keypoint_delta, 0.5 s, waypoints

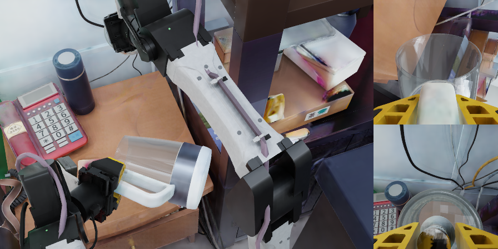R -111 564 599, -35 58 74, 90 0 43, 30. L -131 743 378, 45 48 75, 14 -87 47, 26. Camera 916, 0 83 55, 100 0 0

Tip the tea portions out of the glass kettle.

R500500500527501512472501486 L515426542446530506438481536
